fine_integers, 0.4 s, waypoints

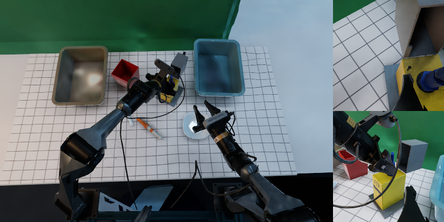R 327 -178 190, 90 42 -14, 42 -91 0, 39. L 465 -60 128, 54 -42 -73, -61 -79 0, 41. Camera 73 -32 878, 33 -2 -94, -3 -100 1
32706,-17769,18956,-21271,-4700,-18521,3937,46454,-5955,12844,25752,-8817,10147,4076

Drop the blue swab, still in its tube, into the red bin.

32699,-17748,18934,-21272,-4702,-18522,4050,46977,-7010,12944,25482,-8864,10496,4182
